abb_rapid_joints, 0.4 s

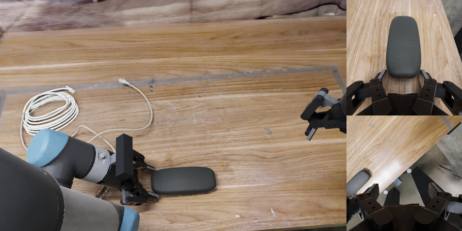R joints -204 -117 116 -90 -91 18, 330 -253 312, 0 -2 -100, -67 -74 2, 85. L joints -202 -62 136 -183 -129 61, 423 61 24, 1 -67 -74, -100 -1 0, 55. Camera 92 37 783, 57 -5 -82, -9 -100 0
T_ROB_R: MoveAbsJ [-204.0,-116.5,116.0,-89.8,-91.0,18.4], vmax, fine, tool0;
T_ROB_R: g_MoveTo 84.9;
T_ROB_L: MoveAbsJ [-201.9,-62.5,136.3,-182.8,-128.5,61.4], vmax, fine, tool0;
T_ROB_L: g_MoveTo 55.4;

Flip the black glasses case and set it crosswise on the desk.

T_ROB_L: MoveAbsJ [-202.0,-62.0,136.3,-183.1,-128.2,61.5], vmax, fine, tool0;
T_ROB_L: g_MoveTo 16.2;
